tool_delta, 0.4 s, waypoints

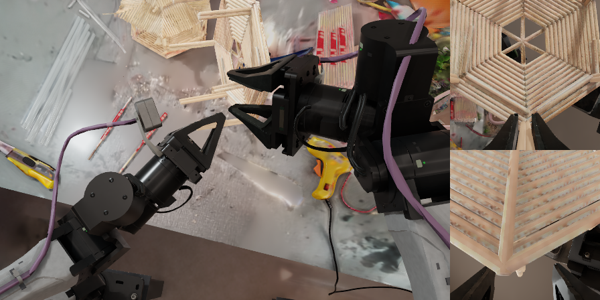R 17 443 219, -85 36 38, 5 77 -63, 41. L -13 531 215, 68 -5 73, 28 -91 -32, 9. Camera 835, 0 95 31, 100 0 0

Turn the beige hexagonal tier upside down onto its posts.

R509497506501503501499 L500500500500500500491
